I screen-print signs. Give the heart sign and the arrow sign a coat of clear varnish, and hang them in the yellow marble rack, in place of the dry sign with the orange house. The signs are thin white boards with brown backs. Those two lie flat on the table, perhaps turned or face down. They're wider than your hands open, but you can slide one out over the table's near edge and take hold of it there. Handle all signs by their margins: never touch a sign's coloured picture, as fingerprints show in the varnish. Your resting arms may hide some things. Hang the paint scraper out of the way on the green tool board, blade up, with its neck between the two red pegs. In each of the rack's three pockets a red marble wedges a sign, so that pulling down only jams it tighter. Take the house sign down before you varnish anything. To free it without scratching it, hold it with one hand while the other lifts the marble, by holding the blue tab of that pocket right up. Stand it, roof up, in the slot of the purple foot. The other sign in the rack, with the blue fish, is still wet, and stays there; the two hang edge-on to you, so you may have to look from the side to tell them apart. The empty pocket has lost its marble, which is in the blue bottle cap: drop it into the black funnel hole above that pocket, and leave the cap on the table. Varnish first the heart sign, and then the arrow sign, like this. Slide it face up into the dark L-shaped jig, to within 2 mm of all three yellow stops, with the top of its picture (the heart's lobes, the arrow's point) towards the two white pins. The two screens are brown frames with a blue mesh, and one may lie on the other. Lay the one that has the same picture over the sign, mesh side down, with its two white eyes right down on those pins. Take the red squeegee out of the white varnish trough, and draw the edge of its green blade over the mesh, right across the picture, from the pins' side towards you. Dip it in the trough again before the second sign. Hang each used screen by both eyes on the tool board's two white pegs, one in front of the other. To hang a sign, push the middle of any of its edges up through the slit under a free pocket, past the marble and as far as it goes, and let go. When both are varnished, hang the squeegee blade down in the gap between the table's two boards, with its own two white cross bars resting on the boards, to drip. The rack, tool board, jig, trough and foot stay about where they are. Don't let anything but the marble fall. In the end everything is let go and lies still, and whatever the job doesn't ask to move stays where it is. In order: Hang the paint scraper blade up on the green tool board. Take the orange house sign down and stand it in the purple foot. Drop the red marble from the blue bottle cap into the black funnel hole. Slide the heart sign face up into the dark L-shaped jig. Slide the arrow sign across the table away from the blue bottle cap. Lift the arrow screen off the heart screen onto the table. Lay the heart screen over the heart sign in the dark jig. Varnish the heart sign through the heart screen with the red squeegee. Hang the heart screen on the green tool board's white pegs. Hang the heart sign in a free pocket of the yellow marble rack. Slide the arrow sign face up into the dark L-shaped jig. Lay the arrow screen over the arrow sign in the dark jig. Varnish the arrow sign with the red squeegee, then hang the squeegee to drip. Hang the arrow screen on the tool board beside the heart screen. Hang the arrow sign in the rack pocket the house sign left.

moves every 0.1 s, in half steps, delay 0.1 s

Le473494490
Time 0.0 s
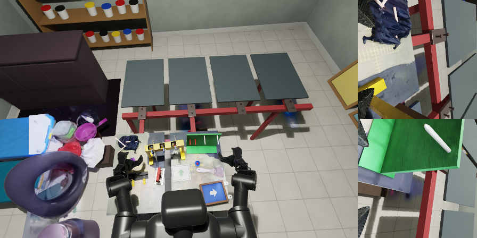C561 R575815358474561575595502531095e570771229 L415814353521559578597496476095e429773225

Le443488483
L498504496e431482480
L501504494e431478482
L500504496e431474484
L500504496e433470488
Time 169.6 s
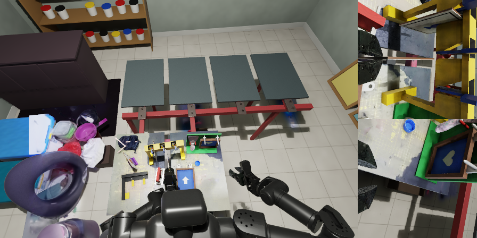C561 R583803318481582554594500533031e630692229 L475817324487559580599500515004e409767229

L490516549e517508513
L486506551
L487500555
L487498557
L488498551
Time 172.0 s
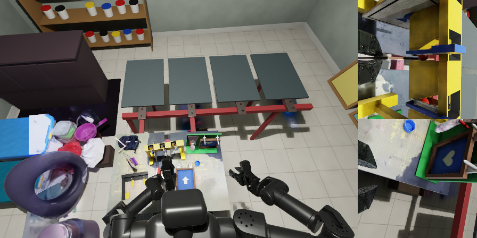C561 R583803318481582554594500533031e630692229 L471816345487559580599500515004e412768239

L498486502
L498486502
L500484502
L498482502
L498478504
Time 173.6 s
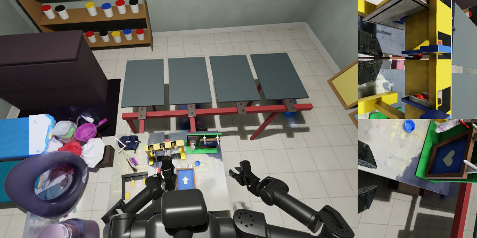C561 R583803318481582554594500533031e630692229 L471811343487561578599502515004e411767240

L499472510506498499497
L499470514508498499497
L500500500500500500497
L500500500
hold
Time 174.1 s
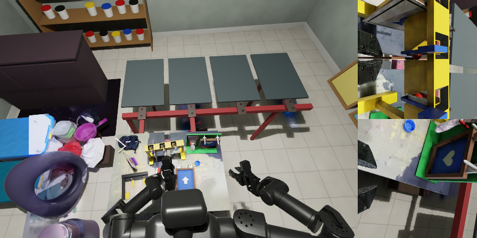C561 R583803318481582554594500533031e630692229 L471810343487561578599502515004e411767241

hold
L500492504
L499488506504500500497
L499482510
L499478512506498499497
L499474514506498499497
L500500500500500500497
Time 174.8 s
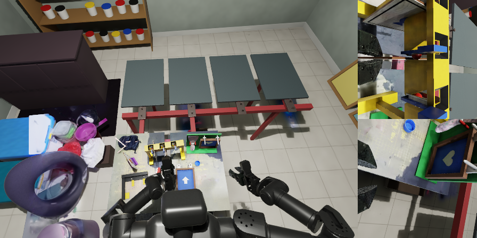C561 R583803318481582554594500533031e630692229 L471810342487562578599502515004e410767241

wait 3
L500492504
L499488508504500498497
L499482510
L499478514506498499497
L497474516506498499497
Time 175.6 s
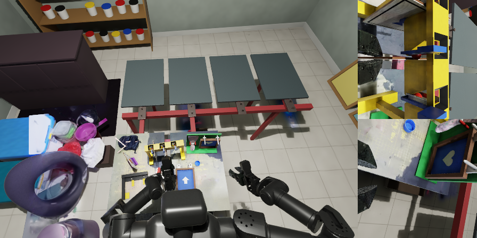C561 R583803318481582554594500533031e630692229 L471810342487562578599502514004e410767240

L496472518508498499497
L500500500500500500497
L500500500
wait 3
R478494504500502504500 L500502504506500501497
R455490510499504508500 L499506506510500501497
R420482519501504516500 L499510508516498501497
R400478524500506520500 L497512510522498502497
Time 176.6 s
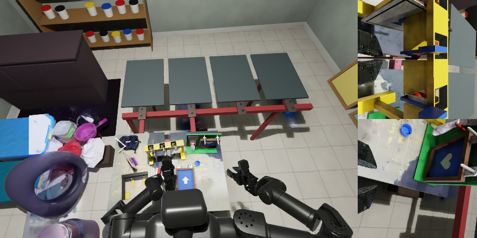C561 R577802318479581554595504530031e630693231 L471810343487557581599502515004e410767239

R388476525500504520500 L497514508524498502497
R384476524498502520500 L498514506522500502497
R386474524496502518500 L498512502514500501497
R385468528497502516500 L498512500508498501497
R383464528497498514500 L498508498
